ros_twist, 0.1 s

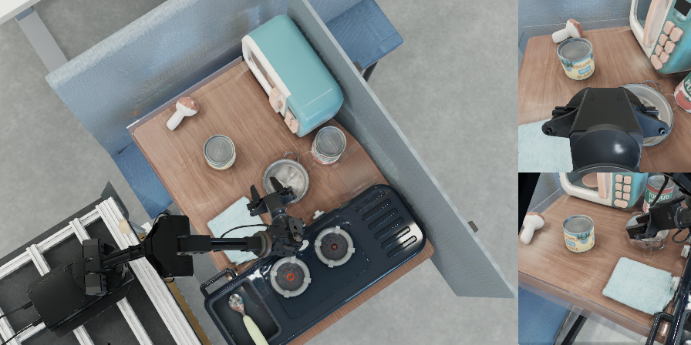R 366 -40 67, 14 81 -58, 99 -17 -1, 34. Camera 243 -204 1475, 9 14 -99, 84 -54 0

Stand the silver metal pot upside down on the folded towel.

twist: {linear: {x: 0.005, y: -0.003, z: -0.090}, angular: {x: -0.01, y: -0.03, z: 0.00}}
gripper: {position: 0.034}
